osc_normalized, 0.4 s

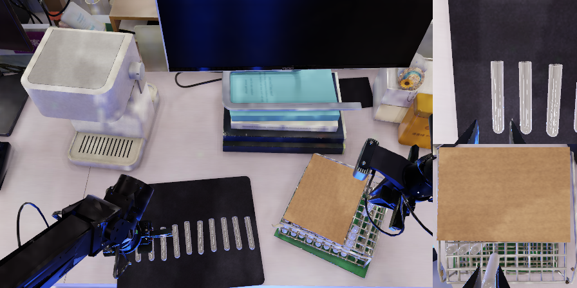R 343 -257 164, 17 41 -90, 91 -42 -2, 10. L 294 203 54, 24 4 -97, 12 -99 -2, 22. Camera 3 -1 866, 54 4 -84, 2 -100 -4

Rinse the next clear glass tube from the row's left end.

[0.032, 0.007, -0.045, 0.000, 0.000, 0.000, 0.91, 0.000, 0.000, 0.000, 0.000, 0.000, 0.000, 0.52]
